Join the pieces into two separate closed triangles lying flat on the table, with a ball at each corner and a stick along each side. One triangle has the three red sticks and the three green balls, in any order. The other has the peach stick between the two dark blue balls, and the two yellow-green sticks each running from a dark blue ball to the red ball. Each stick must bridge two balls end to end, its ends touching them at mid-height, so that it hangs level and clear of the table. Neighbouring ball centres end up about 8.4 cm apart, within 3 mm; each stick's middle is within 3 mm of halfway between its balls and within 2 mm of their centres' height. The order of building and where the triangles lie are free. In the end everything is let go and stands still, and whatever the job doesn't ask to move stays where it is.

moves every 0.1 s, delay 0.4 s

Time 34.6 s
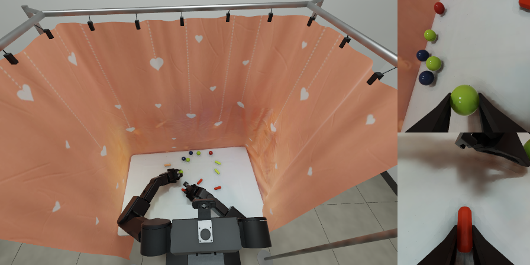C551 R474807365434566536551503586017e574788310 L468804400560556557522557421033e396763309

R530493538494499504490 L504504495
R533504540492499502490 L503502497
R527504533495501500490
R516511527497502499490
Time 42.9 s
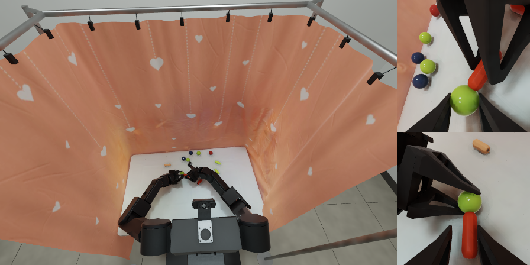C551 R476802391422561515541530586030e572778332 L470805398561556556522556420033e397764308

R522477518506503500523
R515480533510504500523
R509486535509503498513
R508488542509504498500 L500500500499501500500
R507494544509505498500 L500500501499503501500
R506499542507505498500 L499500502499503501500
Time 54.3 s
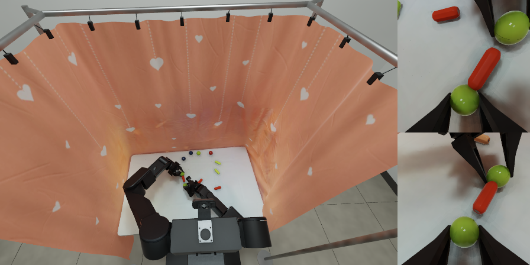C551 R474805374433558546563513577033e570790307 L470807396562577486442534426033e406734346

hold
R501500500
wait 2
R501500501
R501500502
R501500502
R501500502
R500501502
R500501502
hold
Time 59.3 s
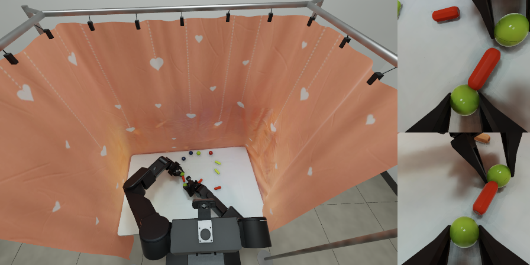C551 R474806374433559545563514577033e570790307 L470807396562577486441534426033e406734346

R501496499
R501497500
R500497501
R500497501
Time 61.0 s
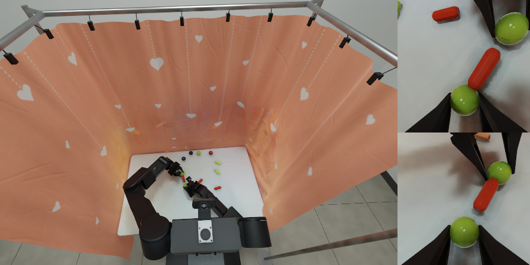C551 R475806374433559545563514576033e570790307 L470807396562577486441534426033e406734346

hold
R501499500
R501498500
R500499501
R500499502
R500499502
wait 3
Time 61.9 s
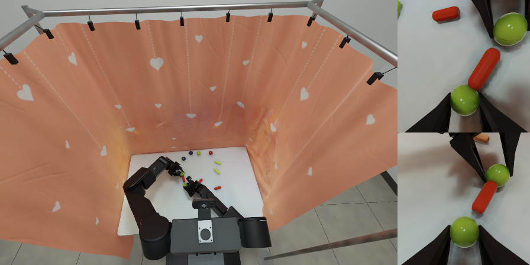C551 R475806374433558545563513577033e570790307 L470807396562577486441534426033e406734346

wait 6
R500500501
R500500502
R500500503
R500501503
R500501502
hold
hold
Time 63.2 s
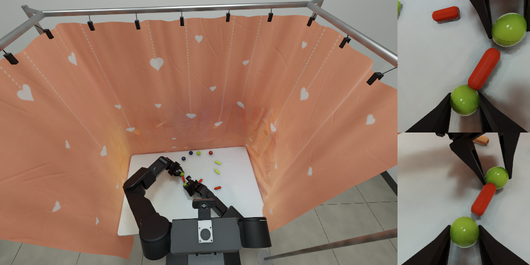C551 R475805375433558545563513577033e570790308 L470807396562577486441534426033e406734346

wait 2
R500500502
R500500503
R499499503
R499499503
R499498503
R498498504
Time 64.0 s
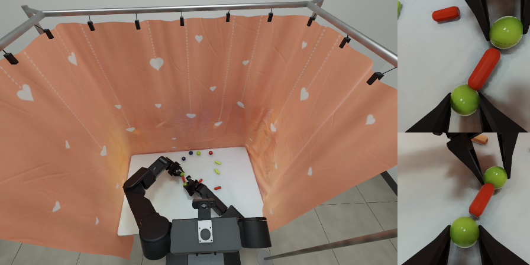C551 R475806376433559545563513577033e570789309 L470807396562577486441534426033e406734346

R498497504
R498497504
R498497504
R498496503
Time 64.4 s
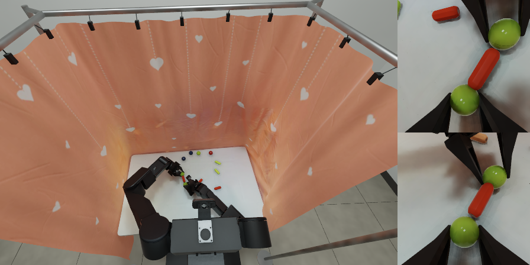C551 R475806376433559545563512577033e570789309 L470807396562577486441534426033e406734346

R498496503
R498496502
R498496502
R498497501
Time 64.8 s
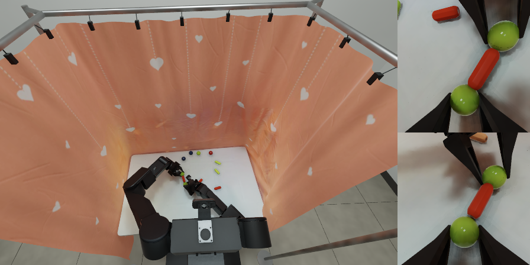C551 R475807377433559545563512577033e570789310 L470807396562577486441534426033e406734346

hold
hold
R499502500 L499501500
R500505499 L499502501
R500506499500500500514 L499502500
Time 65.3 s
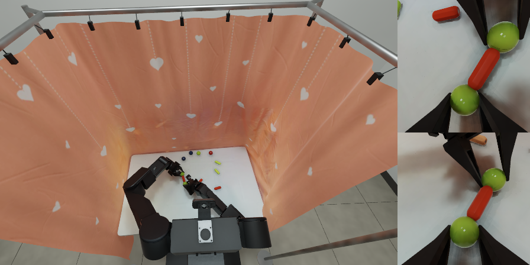C551 R474806377433559545563513577033e569789310 L470807396562577486442534426033e406734346

R501505498499500499513 L500502499
R501505498499500499510 L500502499
R501504498 L500502499
R501504498 L500502499
R501504498 L500502499
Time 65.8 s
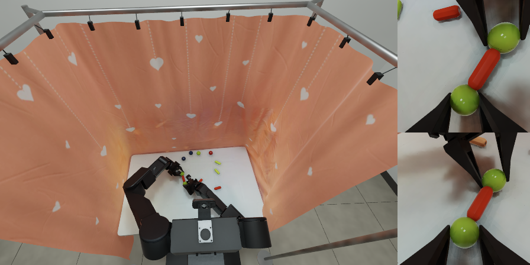C551 R474806377432558546563513577039e569789310 L469807396562577487442534426033e406734346

R508492493499498498518
R514478489499497498518
R515466503503492498511
R514470516504488496500
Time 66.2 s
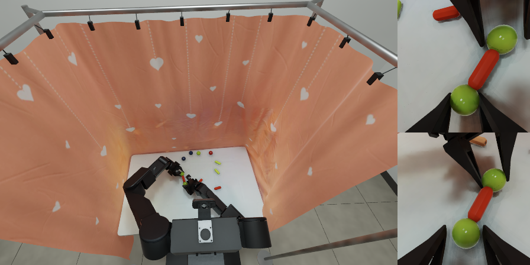C551 R474806377432558546563513577044e570789310 L469807396562577487442534426033e406734346

R514476525504490495500
R510487524503493496500
R507502517500495495500
R507508514499496495500
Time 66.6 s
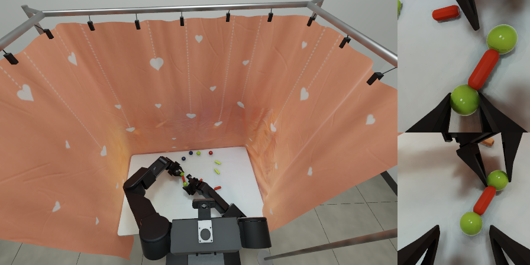C551 R476800375431561538556513582061e572788312 L469808396562577487442534426033e406734346

R506505513500496496500
R506503511500497497500
R505504509500497497500
R505505507500497497500
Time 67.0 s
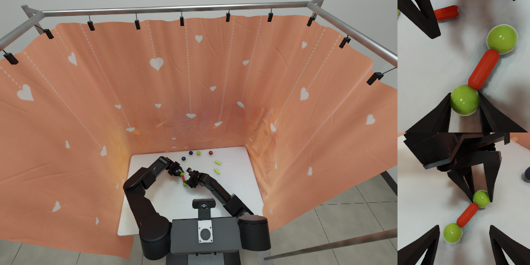C551 R478794383430563532547508588061e575782324 L470808396562577486442534426033e406734346

R505504508500497497500
R505504507500497497500
R504505504500499497500
R504506500
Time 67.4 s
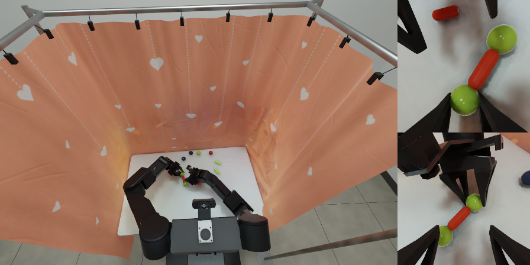C551 R478794387430565529543506590061e575779329 L470808396562577486441534426033e406734346

R503506497
R503506497
R503505497
R503504498
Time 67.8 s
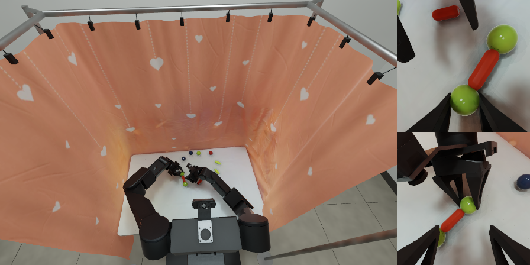C551 R478793390430565528541505591061e575777332 L470808396562577486441534426033e406734346

R502503499
hold
hold
hold
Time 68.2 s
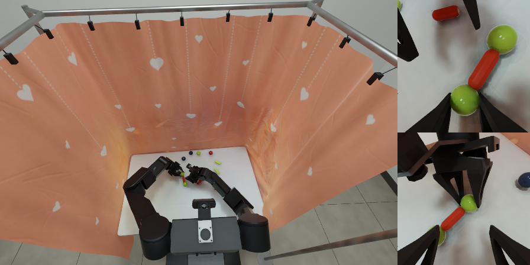C551 R479794390430566528541505591061e575777332 L470808396562577486441534426033e406734346

R501501499500498500500e501499500
R505503497499495498500e503499501
R512507497498493496500e505498501
R518508498499490495500e508497501
R525506501500489494500e510495502
R530506502500488493500e511494503
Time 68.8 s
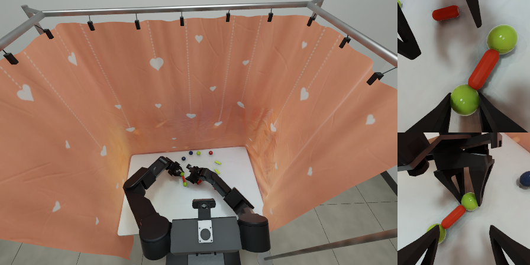C551 R479795388431567526538504592061e576777332 L470808396562577486441534426033e406734346

R532505501501487494500e511494503
R533504502501488494500e511495502
R532503502501489495500e510495502
R528500504502490496500e508495502
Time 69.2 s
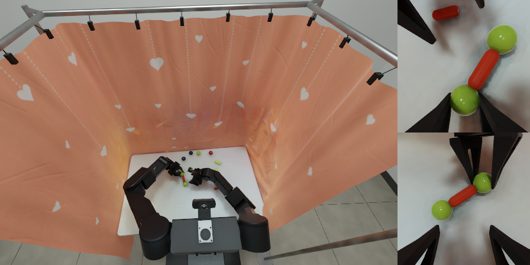C551 R484800384433573514524503597061e578776332 L470808396562577486441534426033e406734346

R522499505502493497500e506496502
R514497506501497499500e504497502
R506496505e502498501
R502495505
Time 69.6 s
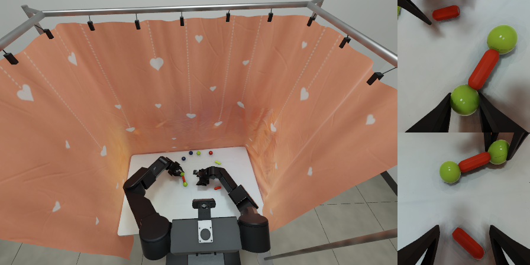C551 R498803382440580500501500600061e583775333 L470808396562577486441534426033e406734346

R501495505
R501495505
R501495505
R501495505
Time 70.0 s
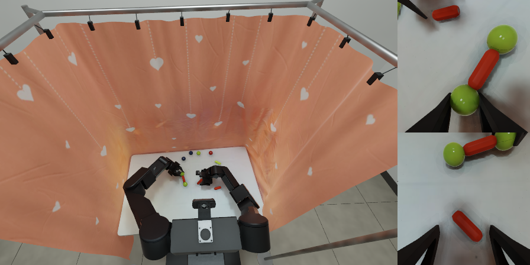C551 R502804382442582497496500600061e584774333 L470808396562577486441534426033e406734346

R501496504
R500498502
hold
hold
hold
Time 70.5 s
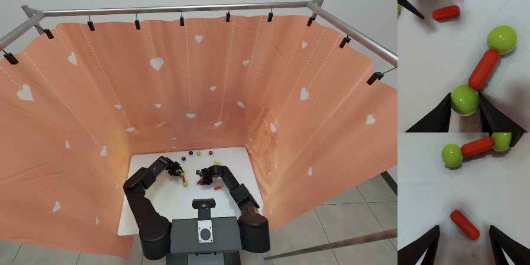C551 R502803383442581498496499600061e584774333 L470808396562577486441534426033e406734346

R499502500
R499505499
R498508498
R498511498
R498512497
R496511496
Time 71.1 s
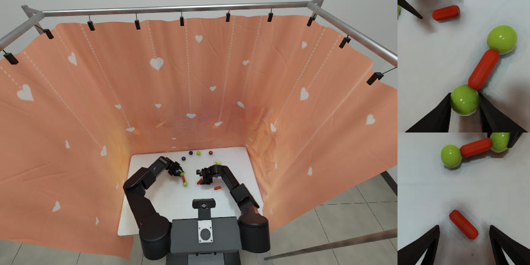C551 R502803383441581498496499600061e584774334 L470808396562577486441534426033e406734346

R495509495
R494510494
R494511494
R495511493
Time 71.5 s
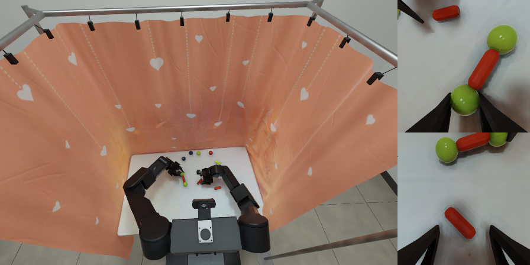C551 R503805385442581499496498600061e584774333 L470808396562577486441534426033e406734346

R495509493
R496507494
R496505494
R496505494
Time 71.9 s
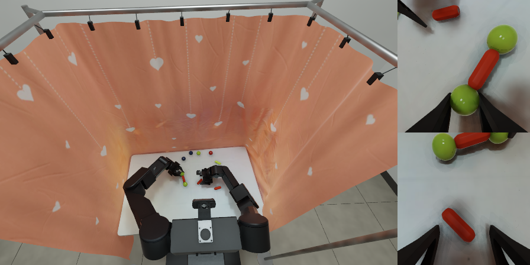C551 R503807385442581500496498600061e583774333 L470808396562577486441534426033e406734346

R495504494
R495504494
R496503495
R498502498500500500461
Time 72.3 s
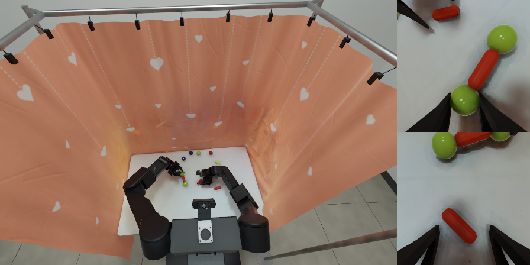C551 R503808385442581499496498600061e583774333 L470808396562577486441534426033e406734346

R500501500500500500461
R499500499500500500474
R499500499500500500495
hold
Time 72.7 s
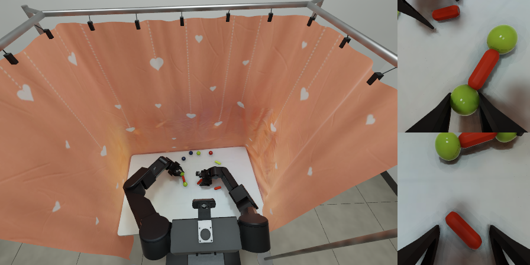C551 R502809383442581499496499600055e582775332 L470808396562577486441534426033e406734346

hold
hold
hold
hold
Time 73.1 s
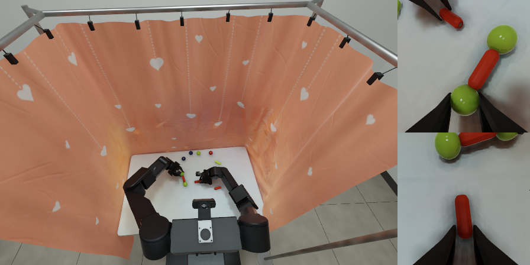C551 R502810383442581499496499600021e582775332 L470808396562577486441534426033e406734346

hold
hold
hold
R500500500500500500510
R500499500500500500510
R500500500500500500507
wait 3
R500498500
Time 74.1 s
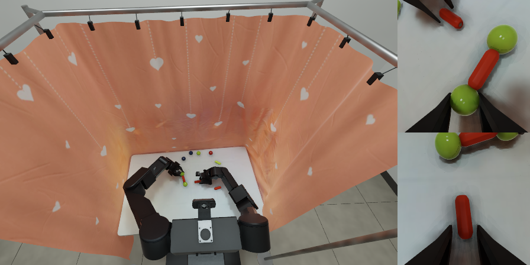C551 R502810383442581498496499600030e582775332 L470808396562577486441534426033e406734346

R500496500
R497495500
R495494500
R492496500
R491498500
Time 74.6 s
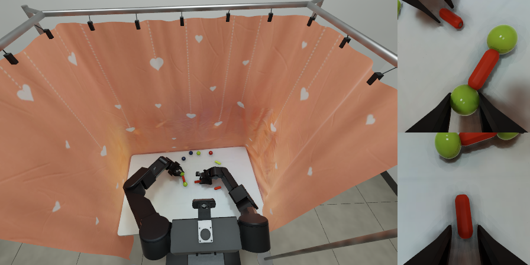C551 R502810383442582498496499600031e582775332 L470808396562577486441534426033e406734346

R492500500
R495502500
R498504501
R499505501
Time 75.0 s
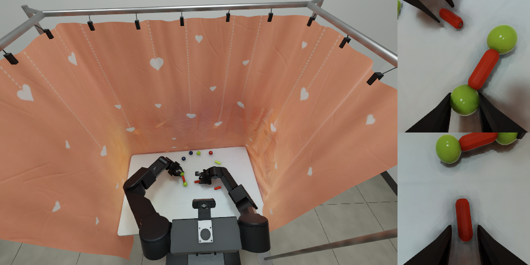C551 R500809383442581499497499600031e581775332 L470808396562577486441534426033e406734346

R500505500
R501505500
R502505500
R502505500
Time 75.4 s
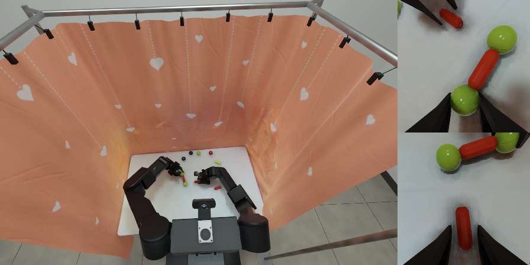C551 R498808383441581499496498600031e580776332 L470808396562577486441534426033e406734346

R502505500499500499477
R501503500500500499477
R501502500500500500488
R500501499500499500493
